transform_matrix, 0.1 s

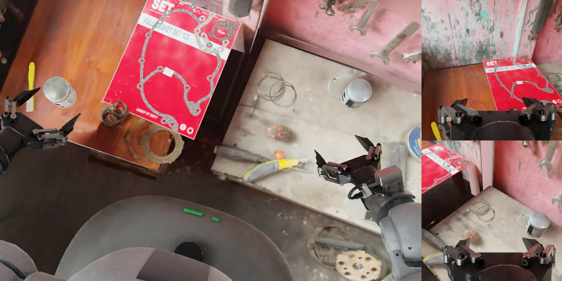R 424 -213 168, 51 43 -75, 64 -77 0, 92. L 301 346 262, 79 -20 -58, -24 -97 1, 97. Camera 167 -20 1273, 16 6 -99, 33 -94 0
right matrix: 0.574 0.641 0.510 0.424 0.477 -0.768 0.427 -0.213 0.665 -0.002 -0.747 0.168; gripper: 0.092
left matrix: 0.567 -0.236 0.789 0.301 -0.128 -0.972 -0.198 0.346 0.814 0.011 -0.581 0.262; gripper: 0.097

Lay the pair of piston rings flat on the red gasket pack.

right matrix: 0.563 0.698 0.443 0.441 0.548 -0.716 0.432 -0.195 0.619 -0.001 -0.785 0.144; gripper: 0.091
